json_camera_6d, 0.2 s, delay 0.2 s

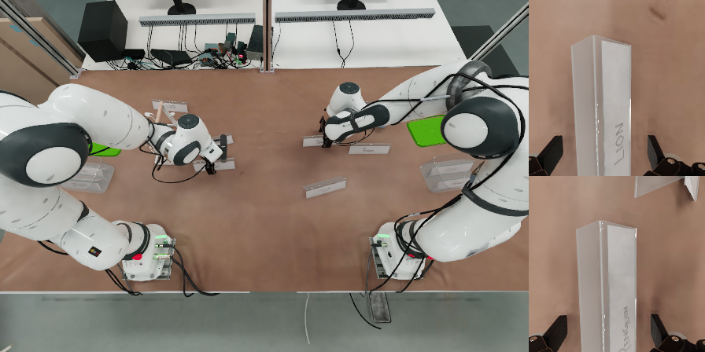R 298 -189 1056, 0 35 94, 7 93 -35, 88. L -247 -59 1010, 2 36 93, 7 93 -36, 89. Camera 936, -1 -35 -94
{"right": {"position": [0.298, -0.189, 1.056], "rotation": [0.997, -0.068, 0.024, 0.072, 0.933, -0.353], "gripper": 0.088}, "left": {"position": [-0.247, -0.059, 1.010], "rotation": [0.997, -0.072, 0.002, 0.068, 0.931, -0.359], "gripper": 0.089}}

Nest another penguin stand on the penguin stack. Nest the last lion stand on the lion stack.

{"right": {"position": [0.297, -0.190, 1.059], "rotation": [0.998, -0.065, 0.020, 0.068, 0.932, -0.356], "gripper": 0.089}, "left": {"position": [-0.244, -0.061, 1.016], "rotation": [0.998, -0.069, 0.015, 0.069, 0.932, -0.355], "gripper": 0.089}}
